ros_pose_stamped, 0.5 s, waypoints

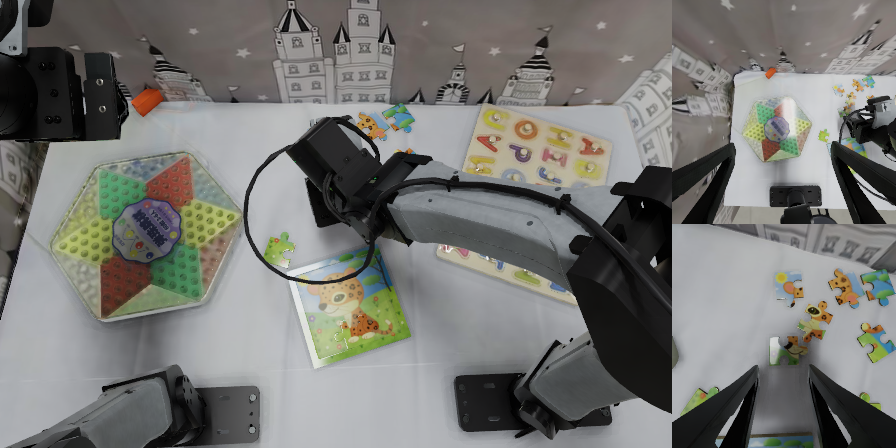R 302 14 49, 49 13 -86, 25 -97 0, 51. L 271 271 314, 47 0 -88, 0 -100 0, 98. Camera 10 38 684, 35 -3 -94, -4 -100 1
right_pose: {position: {x: 0.3024, y: 0.0136, z: 0.0486}, orientation: {x: -0.957, y: -0.120, z: -0.260, w: 0.035}}
right_gripper: {position: 0.0511}
left_pose: {position: {x: 0.2711, y: 0.2710, z: 0.3136}, orientation: {x: 0.970, y: 0.002, z: 0.243, w: 0.002}}
left_gripper: {position: 0.0982}

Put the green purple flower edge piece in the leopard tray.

right_pose: {position: {x: 0.3126, y: 0.0166, z: 0.0259}, orientation: {x: -0.954, y: -0.122, z: -0.268, w: 0.049}}
right_gripper: {position: 0.0512}
